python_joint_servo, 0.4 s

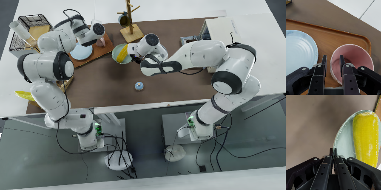R joints 34 0 13 -132 0 159 -85, 413 45 139, 30 33 -90, 66 61 44, 4. L joints -10 12 -8 -118 63 148 -101, 678 346 107, 56 35 -76, 60 -79 8, 26. Camera -229 14 1065, 37 -2 -93, -8 -100 -2
right.servo_j([0.596, -0.004, 0.220, -2.305, -0.001, 2.774, -1.486])
right.gripper.move(0.004)
left.servo_j([-0.176, 0.218, -0.140, -2.065, 1.098, 2.590, -1.770])
left.gripper.move(0.026)

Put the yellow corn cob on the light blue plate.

right.gripper.move(0.000)
left.servo_j([-0.173, 0.022, -0.191, -2.118, 0.772, 2.521, -1.406])
left.gripper.move(0.027)
